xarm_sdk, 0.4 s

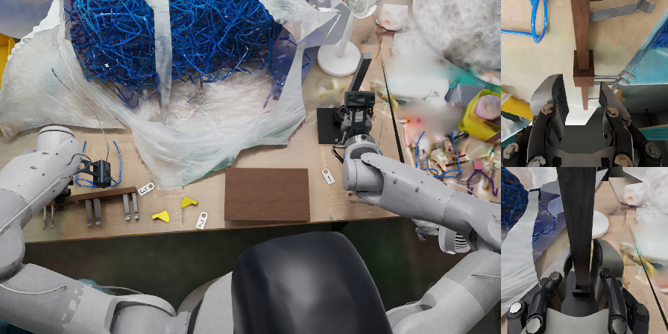R 607 -209 157, 98 3 -19, 3 -100 1, 21. L 336 554 97, -10 33 -94, -98 -20 3, 37. Camera 45 54 1144, 34 0 -94, 2 -100 0
right.set_servo_cartesian([607.3, -208.7, 156.6, 178.1, -79.1, 3.7])
right.set_gripper_position(144)
left.set_servo_cartesian([335.8, 554.2, 97.2, 177.9, 19.9, -79.4])
left.set_gripper_position(249)

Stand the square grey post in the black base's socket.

right.set_servo_cartesian([609.6, -207.2, 147.5, 182.1, -80.0, -0.6])
right.set_gripper_position(0)
left.set_servo_cartesian([335.1, 556.0, 97.5, 177.9, 20.3, -79.4])
left.set_gripper_position(247)
